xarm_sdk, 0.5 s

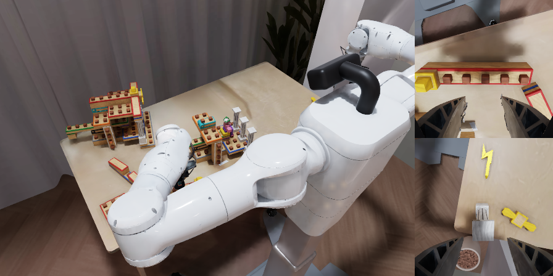R 321 -567 151, 1 -1 -100, 98 18 1, 51. L 348 270 110, 25 -7 -97, 27 96 0, 41. Camera -238 542 957, 57 -40 -71, -58 -82 0
right.set_servo_cartesian([320.9, -566.7, 150.9, 179.7, 0.5, 100.4])
right.set_gripper_position(493)
left.set_servo_cartesian([347.8, 270.3, 110.3, -179.8, 15.0, 164.3])
left.set_gripper_position(400)

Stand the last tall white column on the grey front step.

right.set_servo_cartesian([320.1, -565.6, 133.8, 179.8, 0.3, 100.2])
right.set_gripper_position(501)
left.set_servo_cartesian([347.8, 270.3, 110.4, -179.8, 15.0, 164.3])
left.set_gripper_position(409)
